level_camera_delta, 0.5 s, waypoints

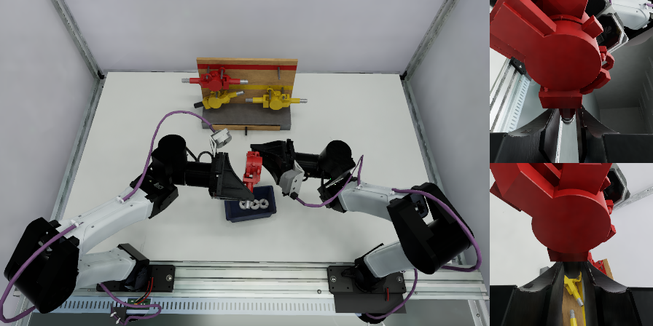R 24 704 434, -99 -10 6, 12 -89 44, 17. L 9 694 314, 99 8 -7, 5 -96 -28, 17. Camera 938, 0 87 50, 100 0 0

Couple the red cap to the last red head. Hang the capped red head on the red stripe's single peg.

R500498500507500499483 L501497498492499501483
